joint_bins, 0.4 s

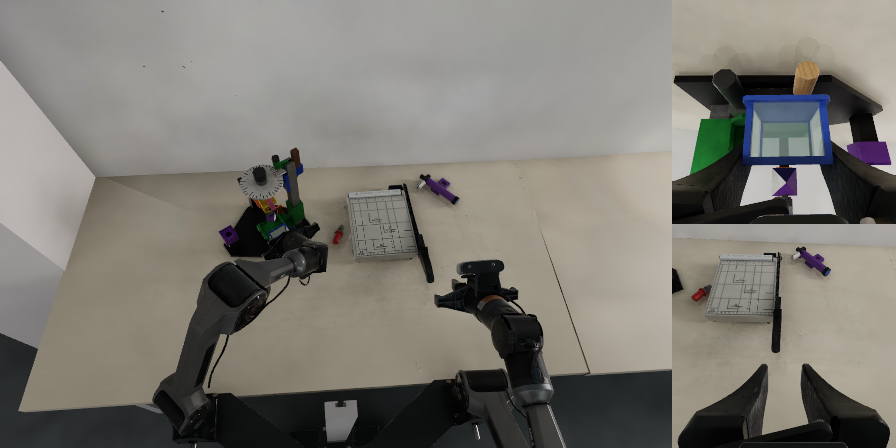R joints -2 34 -28 6 43 -7, 198 -290 189, 70 4 -72, 4 -100 -1, 26. L joints -46 126 -78 66 54 58, 428 116 40, 64 41 -65, -54 84 0, 56. Camera -130 5 992, 53 -3 -85, -6 -100 0

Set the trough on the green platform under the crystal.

128 128 128 128 128 128 68 132 129 126 129 126 130 38
